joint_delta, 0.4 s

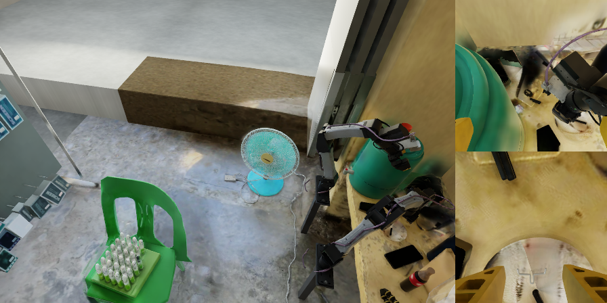R joints 38 131 115 -61 -2 -12, 389 86 72, 16 18 -97, 77 -64 1, 44. L joints -21 67 101 -70 -18 -12, 272 178 404, 83 1 -56, 0 -100 -2, 94. Camera -363 -806 1328, -15 67 -73, 98 22 0

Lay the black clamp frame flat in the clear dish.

R514540558591483544507
